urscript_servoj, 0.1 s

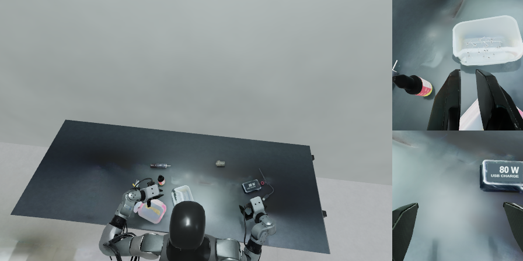R joints -7 -22 -41 -29 -15 51 81, 238 -275 107, 72 32 -62, 40 -92 -2, 82. L joints -3 73 12 -23 -34 23 -58, 249 162 140, 36 -69 -63, -93 -32 -18, 15. Camera -98 -9 1217, 57 2 -82, 7 -100 2
servoj([-0.1186, -0.3844, -0.7118, -0.4978, -0.2691, 0.8892, 1.4109]) # right
rq_move(0) # right
servoj([-0.0602, 1.2761, 0.2084, -0.4040, -0.5947, 0.4009, -1.0059]) # left
rq_move(210) # left

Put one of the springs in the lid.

servoj([-0.2858, 1.2068, -0.0150, -0.3745, -0.7233, 0.5509, -0.8831]) # left
rq_move(213) # left
